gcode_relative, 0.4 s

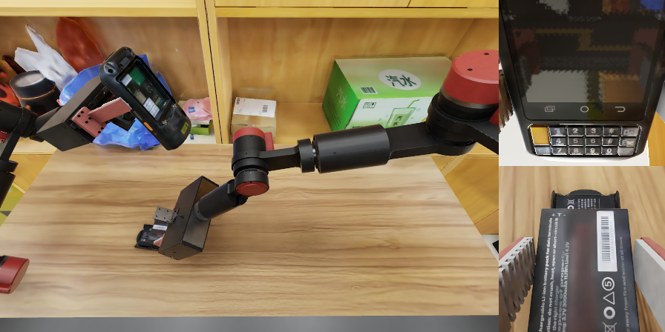R 340 188 56, 9 66 -74, 99 -13 0, 48. L 418 167 365, -21 -87 44, 98 -20 7, 69. Base. Head 0 50. Camera 108 -2 559, 64 0 -77, 0 -100 0

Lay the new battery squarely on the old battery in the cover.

T1 G91 G1 X5.5 Y18.4 Z-4.0 A0.2 B-0.2 C-0.1 S36.1
T2 G91 G1 X0.0 Y0.0 Z0.0 A0.0 B0.0 C0.0 S52.2
